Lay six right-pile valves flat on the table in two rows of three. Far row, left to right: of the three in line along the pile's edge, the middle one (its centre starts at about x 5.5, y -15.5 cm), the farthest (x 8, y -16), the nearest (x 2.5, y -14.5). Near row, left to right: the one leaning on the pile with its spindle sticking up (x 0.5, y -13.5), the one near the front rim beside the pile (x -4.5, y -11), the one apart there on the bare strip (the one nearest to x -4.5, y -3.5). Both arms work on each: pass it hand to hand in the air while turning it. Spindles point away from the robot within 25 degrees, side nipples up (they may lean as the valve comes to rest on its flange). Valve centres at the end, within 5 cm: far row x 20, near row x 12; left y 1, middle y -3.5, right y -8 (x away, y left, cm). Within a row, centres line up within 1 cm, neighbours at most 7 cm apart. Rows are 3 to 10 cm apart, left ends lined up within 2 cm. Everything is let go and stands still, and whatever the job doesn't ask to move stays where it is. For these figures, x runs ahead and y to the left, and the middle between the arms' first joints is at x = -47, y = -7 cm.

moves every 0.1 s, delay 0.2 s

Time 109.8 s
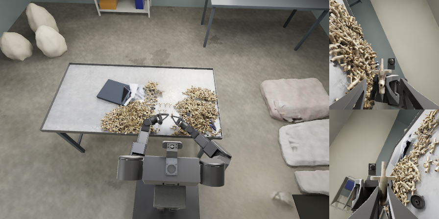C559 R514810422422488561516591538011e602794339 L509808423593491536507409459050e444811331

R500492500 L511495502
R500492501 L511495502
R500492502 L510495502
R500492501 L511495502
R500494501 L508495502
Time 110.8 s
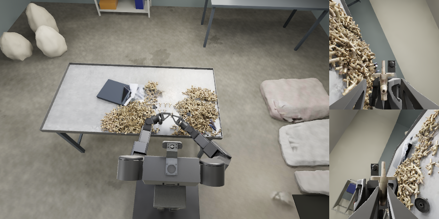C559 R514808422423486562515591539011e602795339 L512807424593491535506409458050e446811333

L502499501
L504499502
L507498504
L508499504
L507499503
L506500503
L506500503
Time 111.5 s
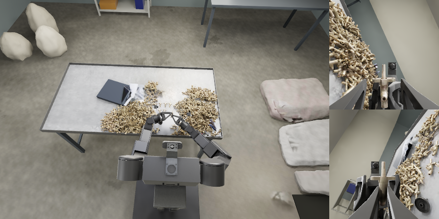C559 R514808422423486562515591539011e602795339 L515806426593491535507409458050e447810335

L505500502
L504499501e496498504
Le494498503
hold
L493501502
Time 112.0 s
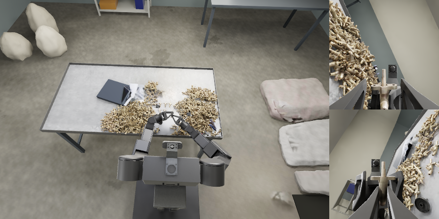C559 R514808422423486562515591539011e602795339 L519806426594490534506409458050e448810336

L492502501
L492502501500499500460
L493502501500499500460
L496501501500500500464
L497501500500500500466
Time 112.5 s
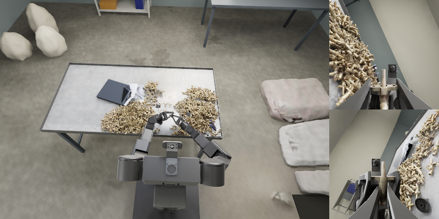C559 R514808422423486562515591538011e602795339 L518806426593490535506409459035e448809337

L497500501500499500466
R502501500 L498500501500499500466
R502501500
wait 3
R501501500500500500514
R501500500500500500512
R501501500500500500510
L503500499
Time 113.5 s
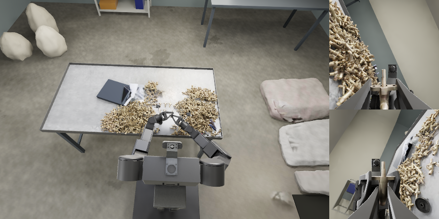C559 R514808422423486562514591538021e602795339 L517806426593491535506409458035e447809337

R505502497 L503499499
R509502493 L503499499
R516504488 L503499500500501500490
R521506484 L502499501500500502490e495498504
R518508485 L500500506500499507490
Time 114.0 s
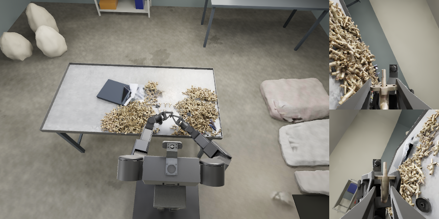C559 R516807421423485562514591539021e603794338 L516806426593491535507409458035e446809337

R514507488 L499499509501499513490
R509503491499500500509 L495494518502497516490
R508503492499500500509 L495490520503497517490
R508504493499500499506 L496493520502497518490
R508505493 L495497519502496518490
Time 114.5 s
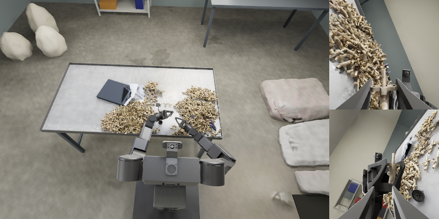C559 R521808416423485562514591539029e608793333 L516809433591515539531413461035e444806342

R508504492 L495502519502496518490
R508505492 L495507519502497518490
R508506492 L496510519501497518490
R508506493 L495515520500496519490
R508505493 L494518518500496519490
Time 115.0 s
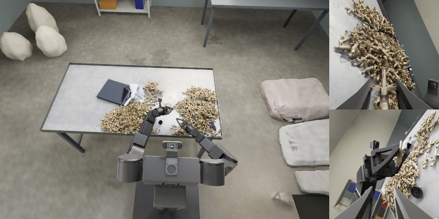C559 R524808414423486562514591539030e610793331 L515813441580540545557427462035e442802349

R508505493 L495519516499496518490
R507505493 L496518515500496518490
R507506493 L499517514500497518490
R507505493 L501517512499497518490
R507505493 L504515512499497518490
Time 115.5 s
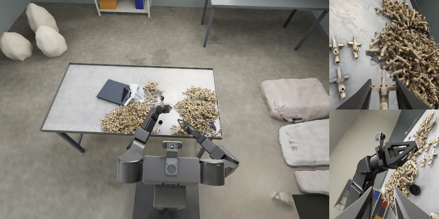C559 R526809413423486562514591539030e612792330 L510825449555566551583454469035e445796358

R506505494 L508513509500498517490
R505505494 L507512508500497517490
R505506494 L505511506499497518490
R506505495 L506509505499497518490
R505506495 L508507505500498515490
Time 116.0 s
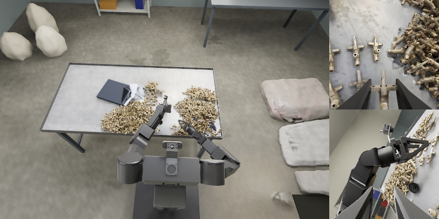C559 R527809411423485562514591539030e613792328 L509832453530579553595481475035e450791364

R505505496e501503493 L509507504500499511490
R504505495 L506505502500499507490
R503505495 L505504502500500504490
R500504495 L505504502
R500504496 L505502502
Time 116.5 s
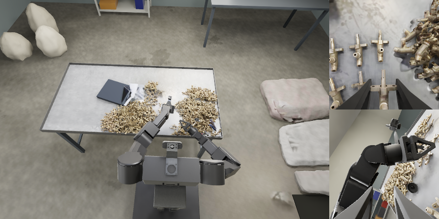C559 R529809411424485563514591539030e613792327 L510836454514583553597498478035e457788368

R500505496 L507501502
R500504495 L508502502
R501504496 L508501502
R501502498 L506498502
R502502500 L505496502
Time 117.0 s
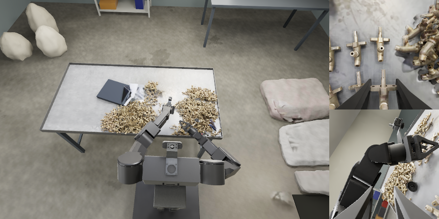C559 R529810410423486563514591538030e613792326 L511839454513584553598499478035e458787368

R502501500 L505495503
L505495503
L505495503
L504496502
L503499500
hold
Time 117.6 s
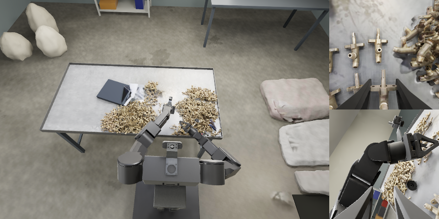C559 R529810410423486563514591538030e614792326 L512838454514583554597499478035e459787368

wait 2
L502501500
L504501501
L506504501
L506505502
L503504501
